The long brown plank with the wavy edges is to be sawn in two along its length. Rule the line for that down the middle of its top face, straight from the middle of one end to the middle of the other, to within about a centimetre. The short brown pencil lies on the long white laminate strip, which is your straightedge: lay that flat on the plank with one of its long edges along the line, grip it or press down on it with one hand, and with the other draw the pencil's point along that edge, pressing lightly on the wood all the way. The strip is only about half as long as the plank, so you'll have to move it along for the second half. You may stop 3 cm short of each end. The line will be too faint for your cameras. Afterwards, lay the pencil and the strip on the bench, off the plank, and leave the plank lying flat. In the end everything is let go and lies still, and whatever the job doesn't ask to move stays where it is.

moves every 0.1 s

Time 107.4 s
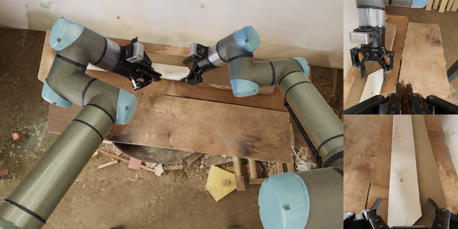C575 R515729355443582506511501599073 L493687331564577500500500400010

R500505500
R500504500
R500504500
R500503500
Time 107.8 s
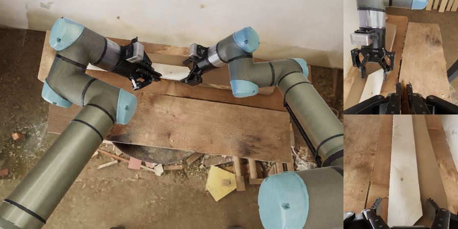C575 R515730355443582506511501599073 L493687331564577500500500400010

R500504500
R500505500
R500504500
R500504500
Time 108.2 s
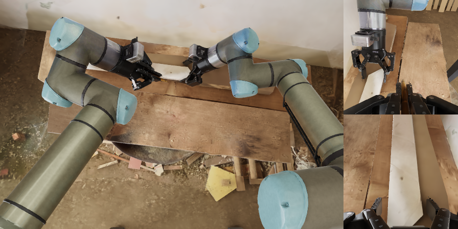C575 R515731355443582506511501599073 L493687331564577500500500400010

R500504500
R500505500
R500504499
R500502499500500500460
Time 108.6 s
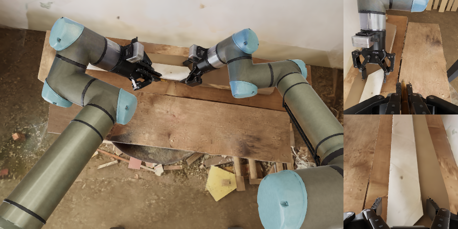C575 R515732355443582506511501599072 L493687331564577500500500400010

R500501499500500500460
R500500500500500500460
R500500500500500500460
R500500500500500500460
